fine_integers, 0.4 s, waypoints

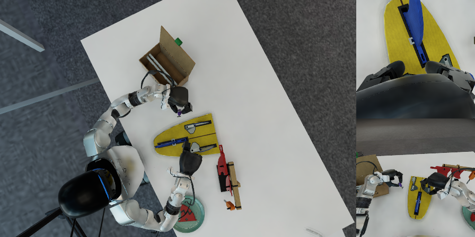R 279 -40 109, -11 38 -92, 54 80 27, 30, tips -23 62 122, -24 106 122, -53 48 55. L 336 131 98, -28 -57 -77, 80 -58 14, 16, tips 23 69 120, 27 102 117, 58 47 55. Camera 298 64 1049, 2 4 -100, 92 -40 0
27853,-4026,10895,-7778,-27706,-5101,3029,-2347,6199,12197,-2360,10632,12246,-5345,4760,5495,33552,13054,9764,23596,11333,-7371,1610,2278,6932,11993,2709,10237,11702,5805,4696,5539

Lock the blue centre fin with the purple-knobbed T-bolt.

29634,-9012,14710,-13186,-26683,-9627,3583,-2346,6205,12196,-2335,10545,12229,-5342,4761,5484,33544,13047,9750,23602,11323,-7361,0,2282,6923,11995,2714,10251,11706,5803,4696,5532
